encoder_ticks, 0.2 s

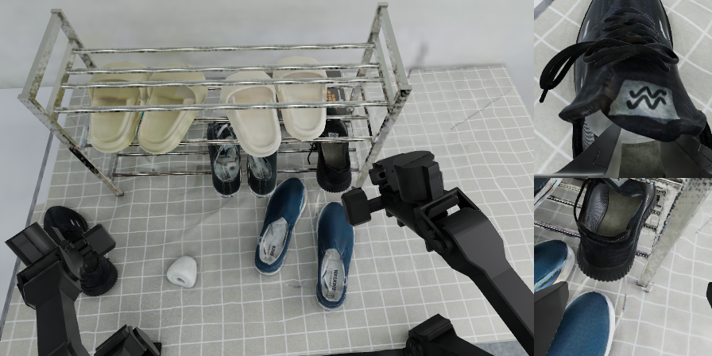R joints 24 63 63 -45 10 3, 296 -195 222, 70 13 -70, 27 -96 8, 86. L joints 39 64 29 -20 2 1, 220 467 69, 47 34 -82, 61 -79 2, 22. Camera -20 37 864, 47 -2 -88, -4 -100 0
2322,2766,2767,1533,2156,2079,86,2493,2773,2383,1818,2071,2055,22

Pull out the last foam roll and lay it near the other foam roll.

2322,2766,2767,1533,2156,2079,86,2495,2790,2380,1834,2071,2058,22
